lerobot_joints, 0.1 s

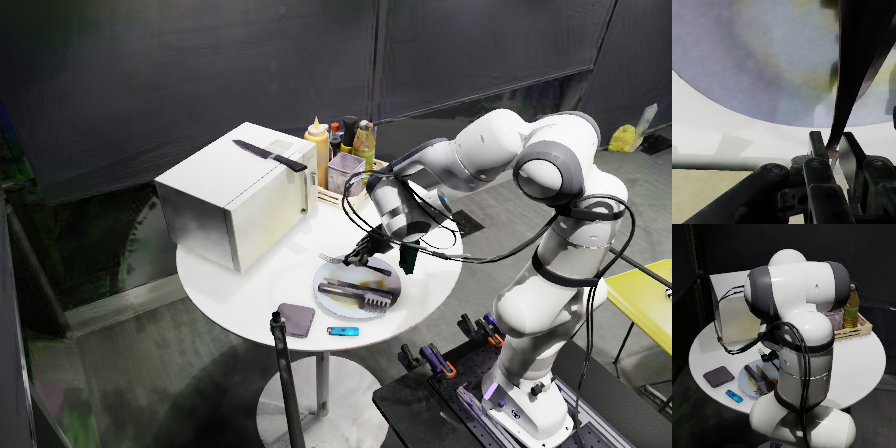R joints -6 0 28 -147 112 164 -127, 485 188 84, 47 48 -74, -68 73 4, 15. Camera -372 732 1031, 67 -39 -63, -50 -86 0
{"j1.pos": -5.6, "j2.pos": -0.2, "j3.pos": 27.7, "j4.pos": -146.6, "j5.pos": 111.7, "j6.pos": 164.0, "j7.pos": -126.5, "grip.pos": 17}

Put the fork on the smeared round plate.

{"j1.pos": -5.3, "j2.pos": -0.9, "j3.pos": 28.5, "j4.pos": -148.2, "j5.pos": 113.2, "j6.pos": 166.9, "j7.pos": -128.0, "grip.pos": 0}
